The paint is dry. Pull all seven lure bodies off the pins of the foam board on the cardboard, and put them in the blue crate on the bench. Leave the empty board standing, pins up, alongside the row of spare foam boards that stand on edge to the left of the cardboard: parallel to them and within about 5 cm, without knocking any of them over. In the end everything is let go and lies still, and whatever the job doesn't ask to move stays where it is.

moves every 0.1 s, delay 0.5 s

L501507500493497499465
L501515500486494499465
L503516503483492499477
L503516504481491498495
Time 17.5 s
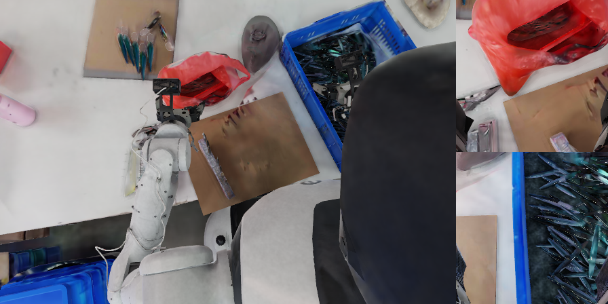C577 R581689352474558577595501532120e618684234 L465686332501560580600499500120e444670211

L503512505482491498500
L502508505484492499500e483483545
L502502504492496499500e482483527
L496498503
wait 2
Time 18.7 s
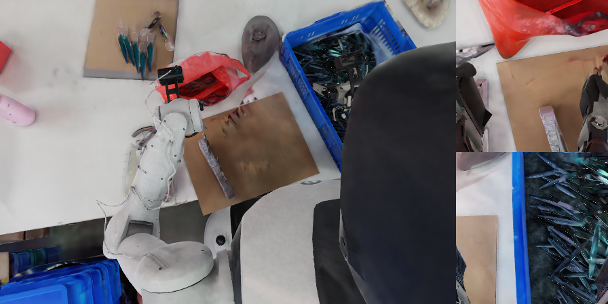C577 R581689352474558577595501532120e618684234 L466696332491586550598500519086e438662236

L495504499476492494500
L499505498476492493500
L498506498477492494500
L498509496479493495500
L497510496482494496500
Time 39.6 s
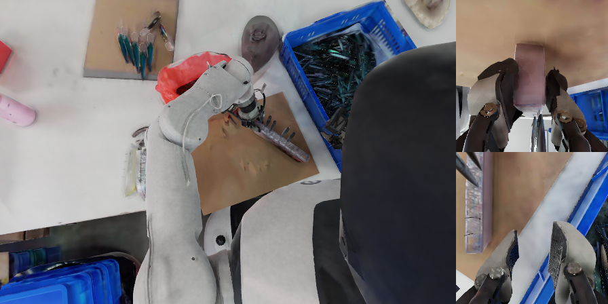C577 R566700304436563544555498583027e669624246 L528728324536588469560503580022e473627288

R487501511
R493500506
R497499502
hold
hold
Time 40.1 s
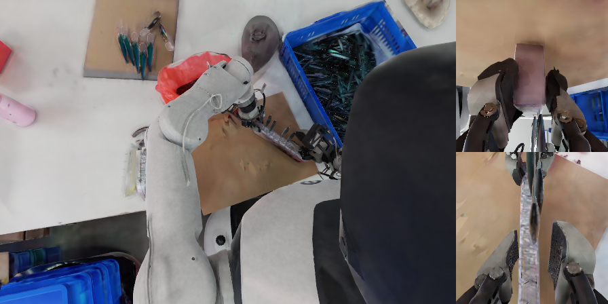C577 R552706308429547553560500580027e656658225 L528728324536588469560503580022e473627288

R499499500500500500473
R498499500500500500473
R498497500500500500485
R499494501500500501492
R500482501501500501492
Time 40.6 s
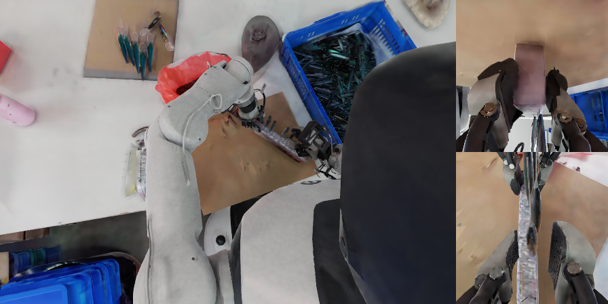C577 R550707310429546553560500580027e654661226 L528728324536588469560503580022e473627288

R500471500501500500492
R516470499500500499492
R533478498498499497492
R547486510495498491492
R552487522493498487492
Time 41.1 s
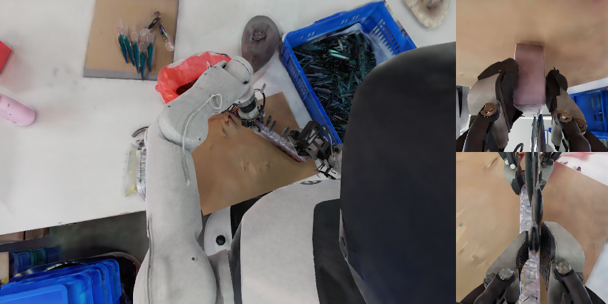C577 R550705310429546553560500580009e656659226 L528728324537588469560503580022e473627288

R555492531493498483492
R554497533491498482492
R555505535491498482492e509477533
R554509536491498482492e507468540
R551521533490498481492
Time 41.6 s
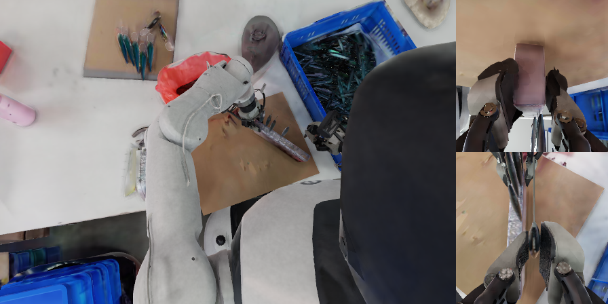C577 R564694312432554549559502581009e664647229 L528728324536588470560503580022e473627288

R549529530490497480492
R545542525488498479492e478551524
R532547526489499481492e469560526
R512544516490498485492
R506540510491498486492
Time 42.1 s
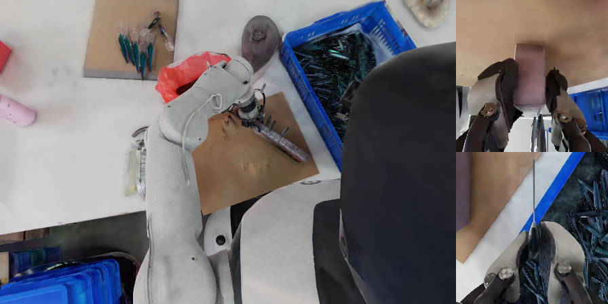C577 R590697326450580533555500583009e669635245 L528728324536588470560503580022e473627288

R500528504492498488492
R498518502493499489492
R498507503496499494492e492499516
R498502502e501493509
R503499502
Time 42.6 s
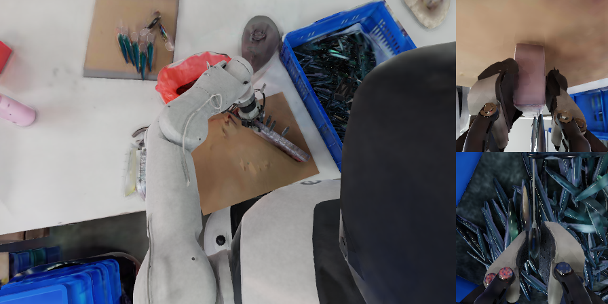C577 R608721335483598511551499586009e659650260 L528728324536588469560503580022e473627288

hold
hold
hold
R500500500500500500520
R500500500500500500520
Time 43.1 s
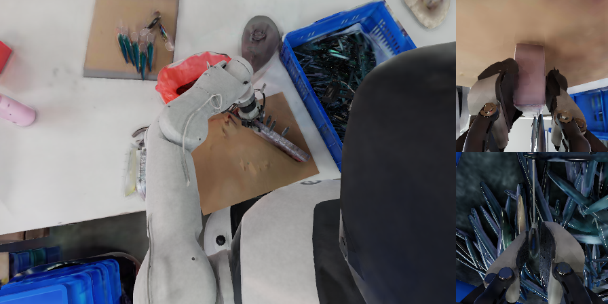C577 R608726335493600504549501587009e653654267 L528728324536588469560503580022e473627288

R498486499503501505515
R496473498506501510500e525471489
R490464492509501512500e531462483
R484461485509501513500
R469465475510501515500
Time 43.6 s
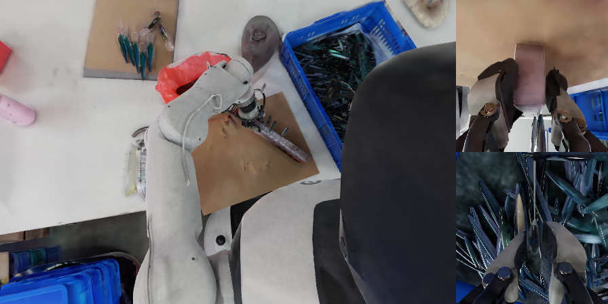C577 R608726335493600504549500587019e654653266 L528728324536588469560503580022e473627288

R462470469510502515500
R454479461510500516500
R452485461510500517500
R451494459509500517500
R449499459509500516500
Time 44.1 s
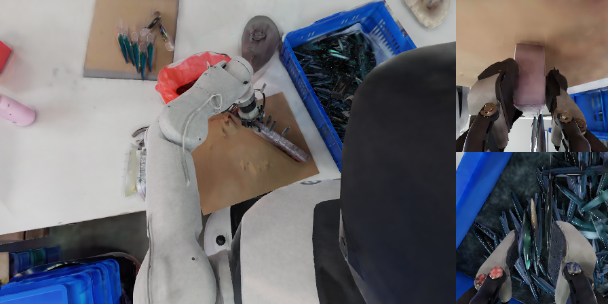C577 R599708332469593521553498585027e665637259 L528728324536588469560503580022e473627288

R447506460508500516500
R444510464508501517500
R450514480507501516500
R456515495506501516500
R468514509504501511500
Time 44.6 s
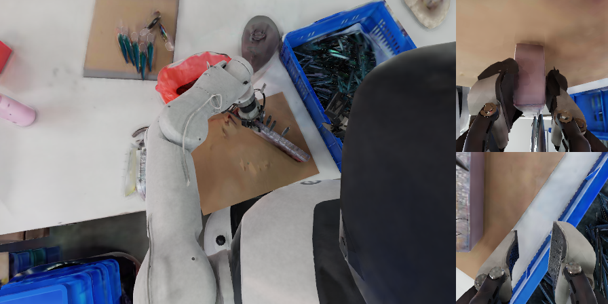C577 R576700318446574540556497583027e670625252 L528728324536588469560503580022e473627288

R474511512502501507500
R482504514502501503500e483527496
R486503509e487519498
R493501505
R497500501
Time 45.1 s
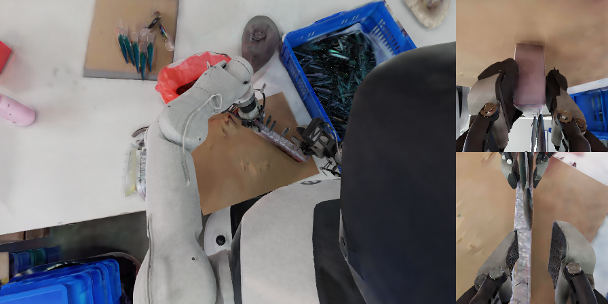C577 R552704310430550551558499581027e665646248 L528728324536588469560503580022e473627288

hold
hold
hold
hold
hold
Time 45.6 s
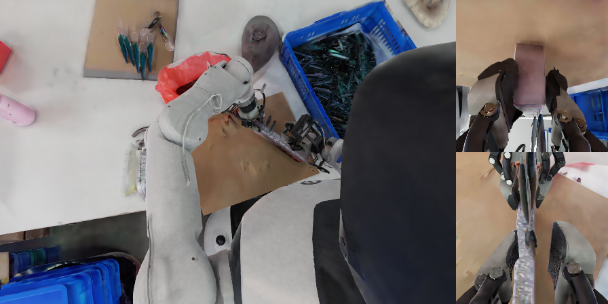C577 R545707315428546553559500581027e658657247 L528728324536588469560503580022e473627288

R499500500500500500473
R499500499500500500473
R500497500500500500485
R500495500500500500491
R500483500500500501491
R500472500500500501491
R516470500500499499491
R535476500499499496491
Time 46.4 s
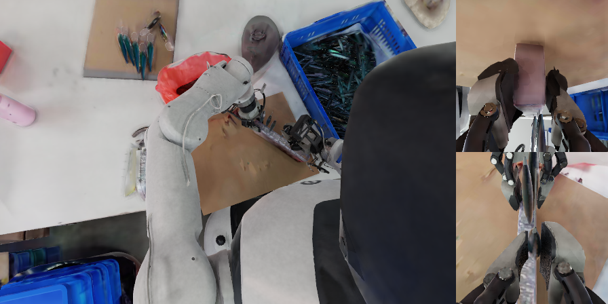C577 R545707314428546552559500581010e659656247 L528728324536588469560503580022e473627288

R549484512496499491491
R553487522493498487491
R557491533493499484491
R557495537493499483491
R557504537492498482491
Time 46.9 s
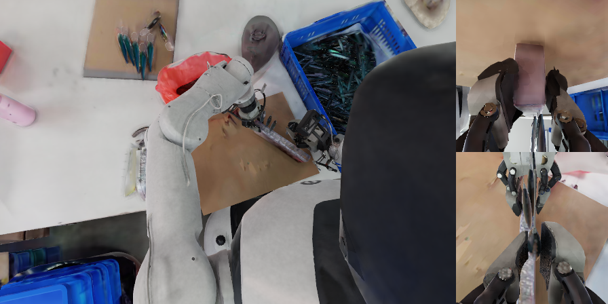C577 R549697314428547551558501581010e663649248 L528728324536588469560503580022e473627288

R556508537491499481491
R552518535491500482491
R546524533491499483491
R538537527490499483491e476550520
R530544523490499484491
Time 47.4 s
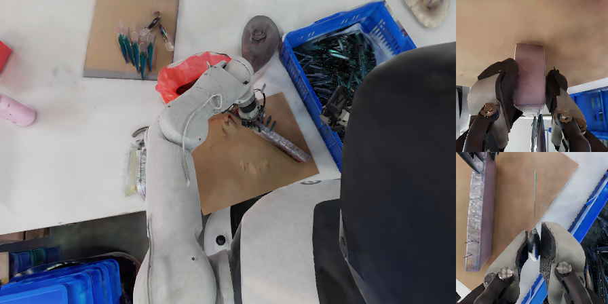C577 R576695324441571538555501584010e670626253 L528728324536588469560503580022e473627288

R517547513490499486491
R509544508490499486491
R501531503491499487491
R499519502493499489491
R498508503497500494491e492498515
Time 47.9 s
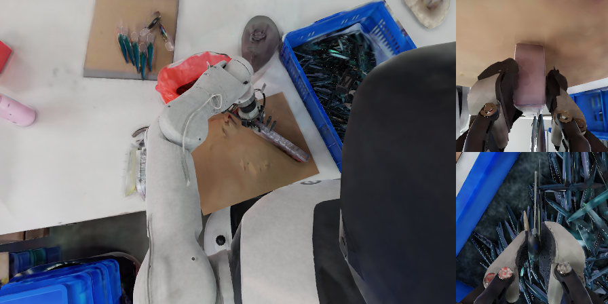C577 R603712338472594518551499586010e662644261 L528728324536588469560503580022e473627288

R499502502e500493508
R502499502
hold
hold
hold
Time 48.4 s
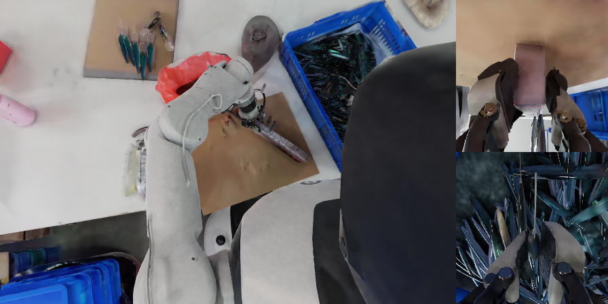C577 R605727340492600504549501587010e651654270 L528728324536588469560503580022e473627288

hold
R500499500500500500519
R500499500500500500519
R498485499503500505515
R495471497506501510500e524475489
R487461492508502512500e529469484
R479458486509501513500
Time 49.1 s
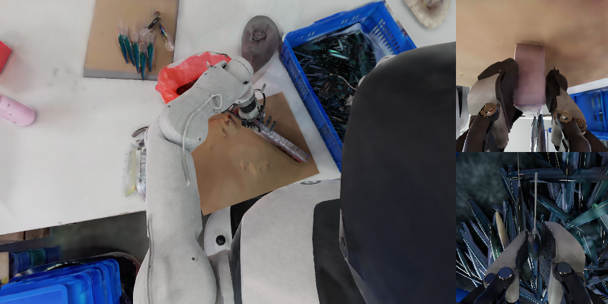C577 R606726340493600504550500587011e652652271 L528728324536588469560503580022e473627288

R463461477510501515500
R456467470511502515500
R447477464511500517500
R445485462510500517500
R444494461509501517500
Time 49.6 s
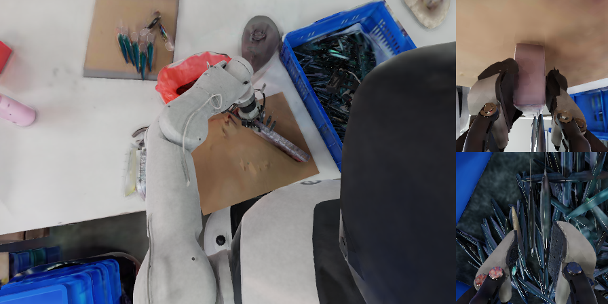C577 R601714339478597514552500585028e659644267 L528728324536588469560503580022e473627288

R441498461510501517500
R441506461509500517500
R438510462508500517500
R445516477506501515500e476553486
R449518490506500515500e471553485
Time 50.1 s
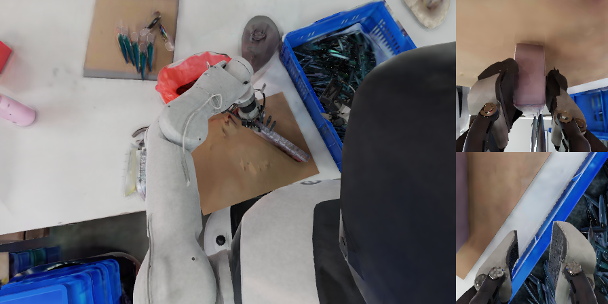C577 R573699325449577538557497582028e666638256 L528728324536588469560503580022e473627288

R463517506505501511500
R471514512502501508500
R480506514502501504500
R486503511
R492501505
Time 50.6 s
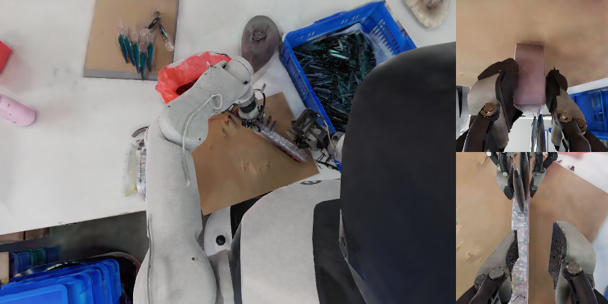C577 R545703315432552552559498581028e659653252 L528728324536588469560503580022e473627288

R497500501
hold
hold
hold
hold
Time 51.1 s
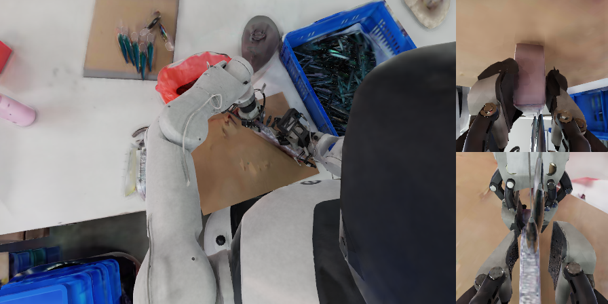C577 R536707320429546554560500580028e651664251 L528728324536588469560503580022e473627288

hold
R499500499499500500472
R499500499500500500472
R499497500500500501485
R499494501500500501492
R499482501500500500492
R499471500500500500492
R518468500500499499492
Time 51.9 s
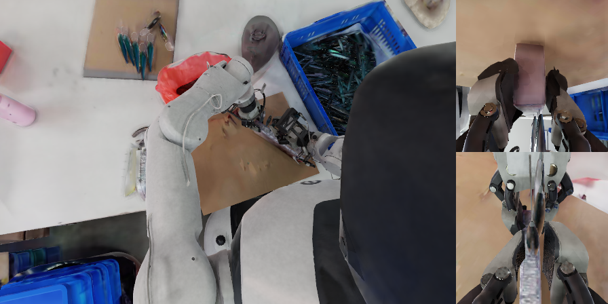C577 R535707319429546553560500580009e650664252 L528728324536588469560503580022e473627288

R539475501498500496492
R555483514495500490492
R558486523493498487492
R562489534494498485492
R563493536493499483492
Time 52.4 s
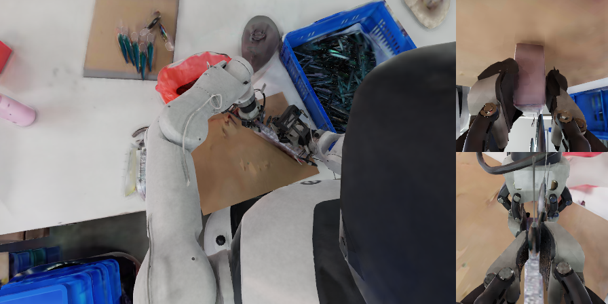C577 R537698319428546552559501580009e654659253 L528728324536588469560503580022e473627288

R564502537491499482492
R563506537491499482492
R561516535491500481492
R555523532490499482492e485521517
R546537526489499483492e479528521
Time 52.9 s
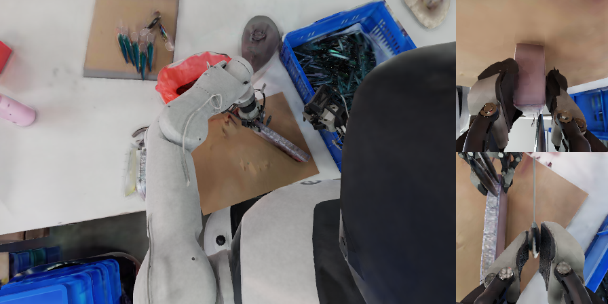C577 R566694327440569540556501583009e665642256 L528728324536588469560503580022e473627288

R539545523490499484492
R525549513490498485492
R515548508490499485492
R504535503491499487492
R500522502492499488492
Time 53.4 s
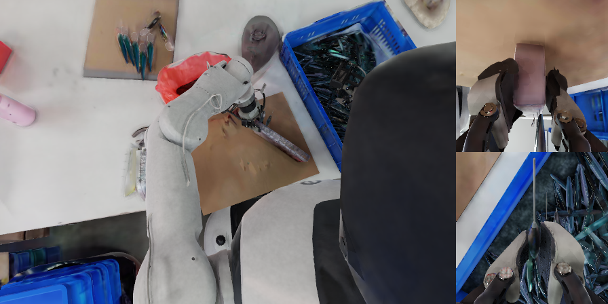C577 R596705342466592522553498585009e661643263 L528728324536588469560503580022e473627288

R499509503496499494492e489498516
R498502502e499493508
R503498502
R502499501
R502499501
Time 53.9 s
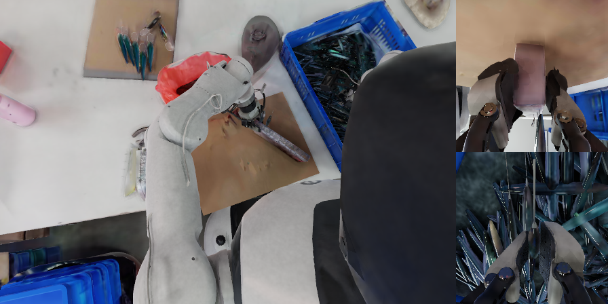C577 R604726345492600505550500587009e650653273 L528728324536588469560503580022e473627288

R502499501
hold
hold
hold
R500500500500500500520
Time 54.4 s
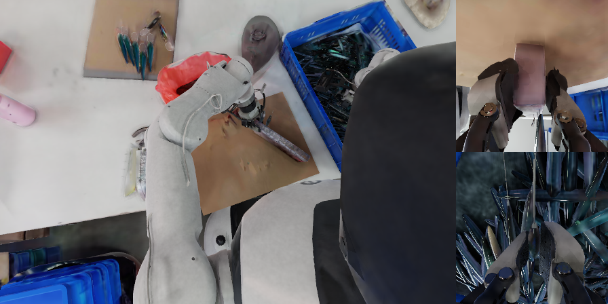C577 R603726345492600504549500587009e648652277 L528728324536588469560503580022e473627288

R500500500500500500520
R497485499503501505515
R495470498506502509500e524478489
R486460492509502512500e530473483
R477457485510501513500
R462462475510500515500
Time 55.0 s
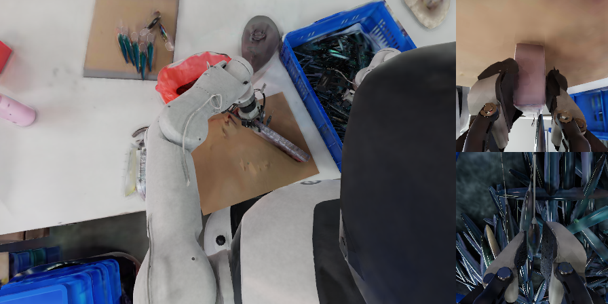C577 R604726345492600504549500587025e650650275 L528728324536588469560503580022e473627288

R454469470510501516500
R446478464510501517500
R444485462511501517500
R442494461510500517500
R441499461510500517500
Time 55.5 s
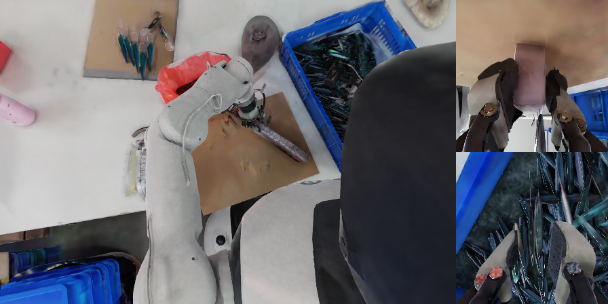C577 R595709342473595518553499585027e659643269 L528728324536588469560503580022e473627288

R439506462509500517500
R437510462508500517500
R443516476507501515500e475549487
R448519488506500514500e470549487
R462517504504501511500
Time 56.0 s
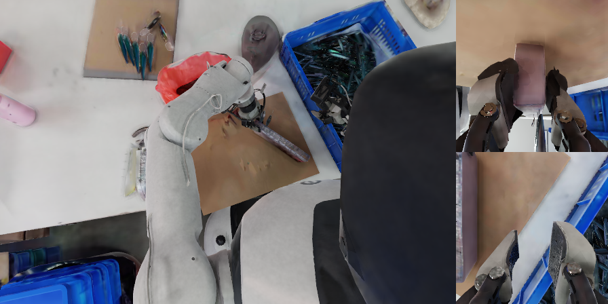C577 R564699327445572542558497581027e663642259 L528728324536588469560503580022e473627288

R471513512503501508500
R480507514502501504500
R485504510
R491501505
R496500501
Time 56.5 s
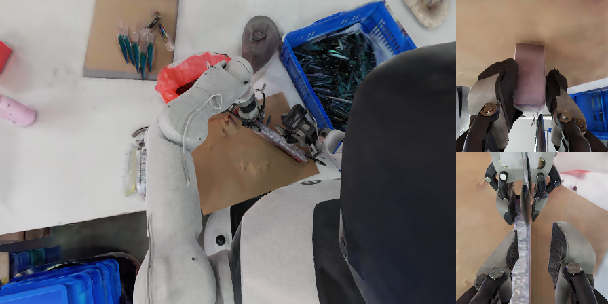C577 R539704319431551552559499581027e655659255 L528728324536588469560503580022e473627288

R498500499
R499500499
R499500499
hold
hold
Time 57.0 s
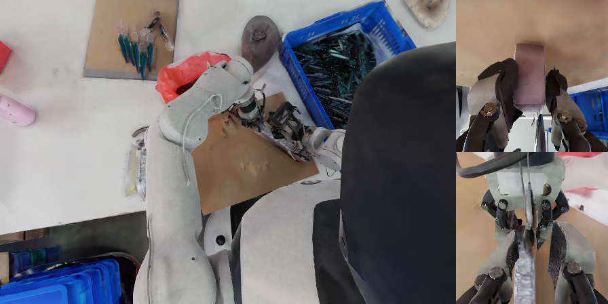C577 R532707324429546554560500580027e647666257 L528728324536588469560503580022e473627288

R499500498500500500473
R499500498500500500473
R499497498500500500485
R500495499500500500491
R500483499500500501491
R500472499500500501491
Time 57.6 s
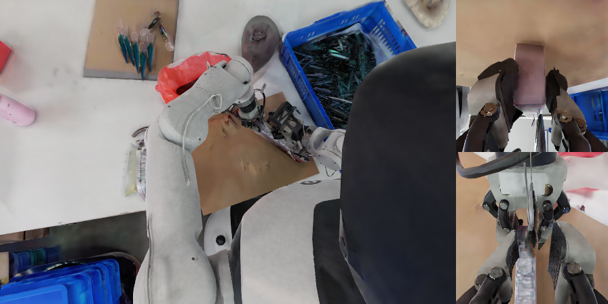C577 R532707324429546553560500580015e647666257 L528728324536588469560503580022e473627288

R518469500499499499491
R539474501498500496491
R555481515496500491491
R559485523493498487491
R563488535493499485491
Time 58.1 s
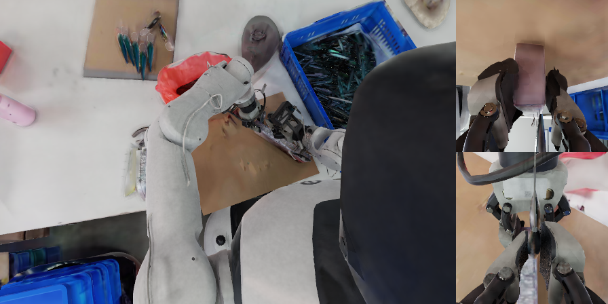C577 R531701323429546553560501580010e650662257 L528728324536588469560503580022e473627288

R563492537493499484491
R564501537492499482491e505484508
R563505537491499482491e498496511
R559515535490499483491
R556522533490499483491
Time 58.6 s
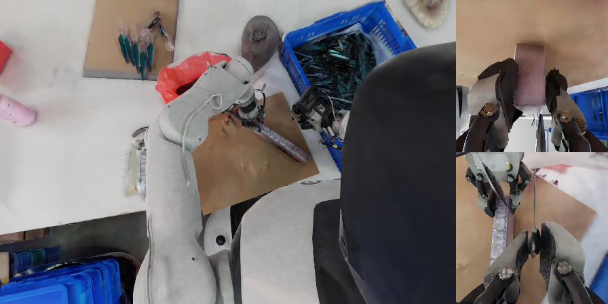C577 R556693329436564543557501582010e661648259 L528728324536588469560503580022e473627288

R548536526489499483491
R540545522490499483491
R526550514490499484491
R515549509490499485491
R505536503491498488491
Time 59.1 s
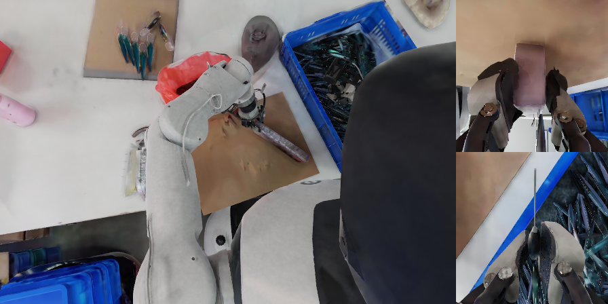C577 R588701344460588526553499585010e660644266 L528728324536588469560503580022e473627288

R501523501492498489491
R499509502496499494491e488497515
R497502502e498494507
R502498502
R502499501
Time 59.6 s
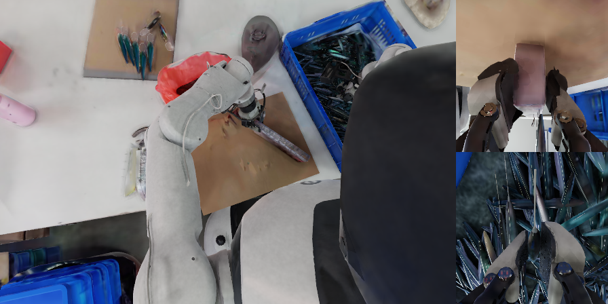C577 R602724350487599508550500587010e649651276 L528728324536588469560503580022e473627288

hold
hold
hold
hold
hold
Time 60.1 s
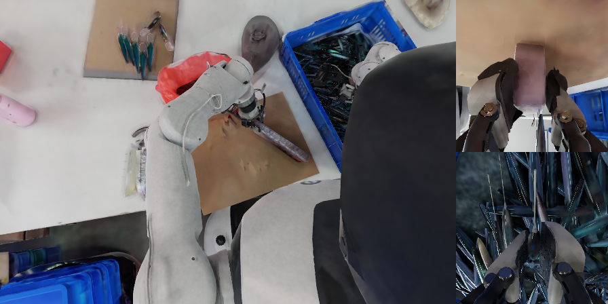C577 R601726350492600504549500587010e644651281 L528728324536588469560503580022e473627288

R500500500500500500519
R500499500500500500519
R498486499502501504515
R496474498505501508500e522482491
R488465494508501511500e528478485
R482461488508501511500
R468463480508500513500
R460467474509501514500
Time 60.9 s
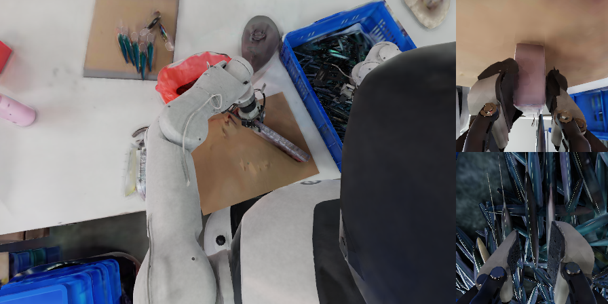C577 R601724350490599505550501587027e647650279 L528728324536588469560503580022e473627288

R453474469509500515500
R451479468509500516500
R449486466509500516500
R449491466510500515500
R446496465509500515500
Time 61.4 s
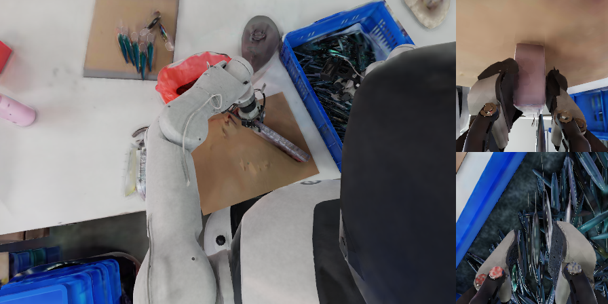C577 R590707346470594519553499585028e657643273 L528728324536588469560503580022e473627288

R445500464508500515500
R444505466507500515500
R444509468506500515500
R450514483505500514500e475541490
R457516498505500512500e472539492
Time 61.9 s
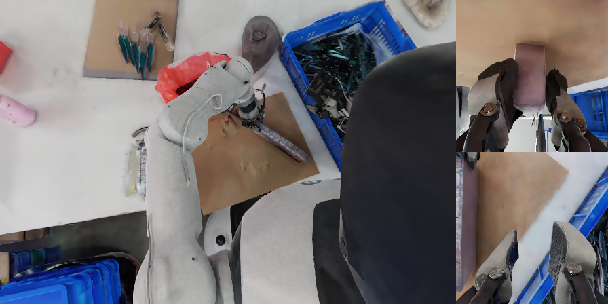C577 R564697332446575538555497583028e661643264 L528728324536588469560503580022e473627288

R469515510504501508500
R475511512502500506500
R482507511501500503500
R487504509
R493501504
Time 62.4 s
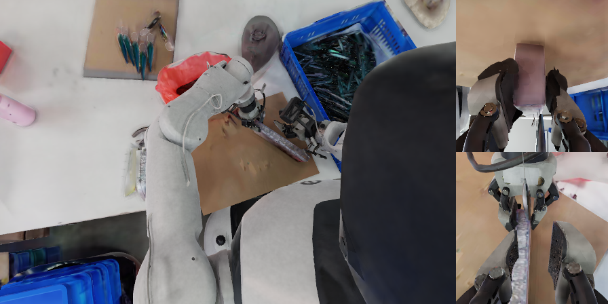C577 R537699322430552549557499582028e654657261 L528728324536588469560503580022e473627288

R497501501
hold
hold
hold
hold
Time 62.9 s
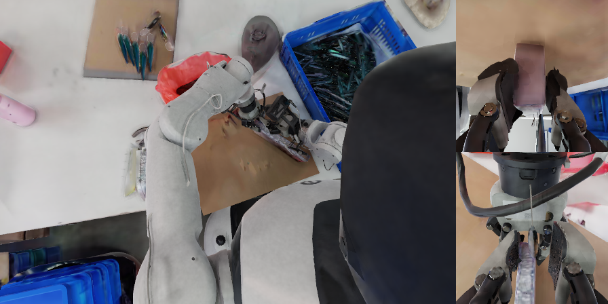C577 R527703327427545551557500582028e645666262 L528728324536588469560503580022e473627288

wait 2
R500500499500500500472
R500499499500500500472
R500497499500500500485
R500495499500500500492
R501484499500500500492
R501474499500500500492
R517470500500500500492
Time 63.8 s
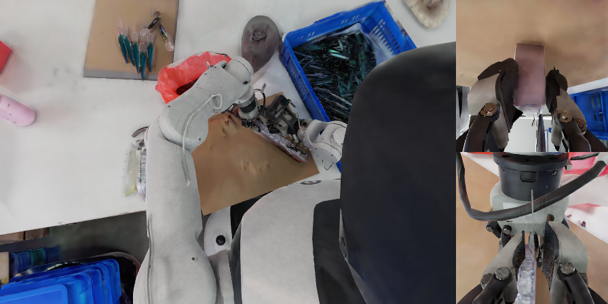C577 R527703327427546551557500582009e644666262 L528728324536588469560503580022e473627288

R535475500499500498492
R550482512496500492492
R554484521494499489492
R557485533495500487492
R557490534494500486492
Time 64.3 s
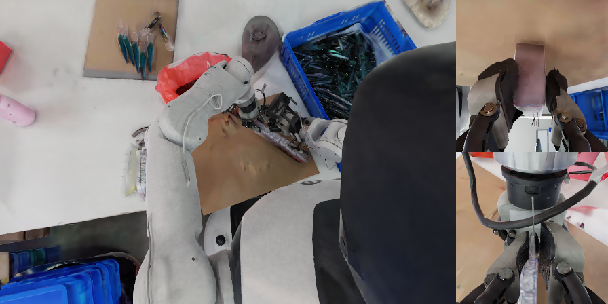C577 R528697326427546550557501582009e646663263 L528728324536588469560503580022e473627288

R558497535493500485492e507482506
R559501535493500484492e502489508
R557508533492500484492
R555512532491500484492
R551522529491500485492
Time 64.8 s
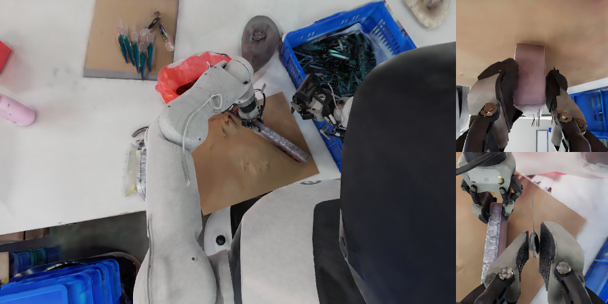C577 R555690334436566540554501584009e659648264 L528728324536588469560503580022e473627288

R547529527491500485492
R539541521490499484492
R531547517491499485492
R519547510491499487492
R512543505491500487492
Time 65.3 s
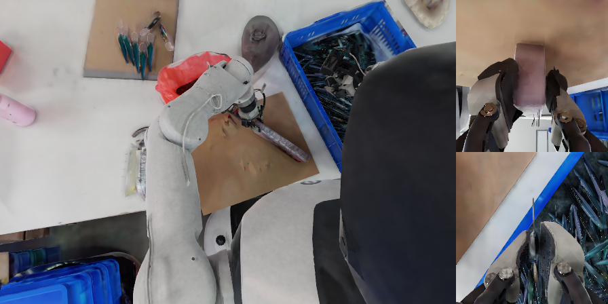C577 R582695347456586528552499585009e658644269 L528728324536588469560503580022e473627288

R503530502493499489492
R500520501494499490492
R499508502497500494492e490494513
R498502501e499492507
R502498502
